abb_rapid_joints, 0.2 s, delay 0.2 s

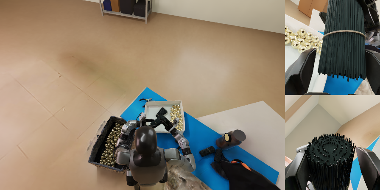R joints 1 -38 -8 -27 90 21 25, 274 -119 210, 74 64 18, 52 -39 -76, 55. L joints -39 18 -11 -10 -42 54 -49, 252 -68 171, 3 -100 -2, -88 -4 47, 58. Camera -157 37 1233, 53 -2 -85, -3 -100 0
T_ROB_R: MoveAbsJ [1.0,-38.0,-7.8,-26.6,90.5,21.1,25.3], vmax, fine, tool0;
T_ROB_R: g_MoveTo 55.5;
T_ROB_L: MoveAbsJ [-39.2,17.5,-11.0,-10.1,-41.9,54.2,-49.2], vmax, fine, tool0;
T_ROB_L: g_MoveTo 57.7;

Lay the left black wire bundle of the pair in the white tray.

T_ROB_R: MoveAbsJ [1.0,-37.9,-7.8,-26.6,90.5,21.0,25.1], vmax, fine, tool0;
T_ROB_R: g_MoveTo 14.2;
T_ROB_L: MoveAbsJ [-39.8,17.3,-11.9,-9.6,-41.3,53.7,-50.0], vmax, fine, tool0;
T_ROB_L: g_MoveTo 17.4;
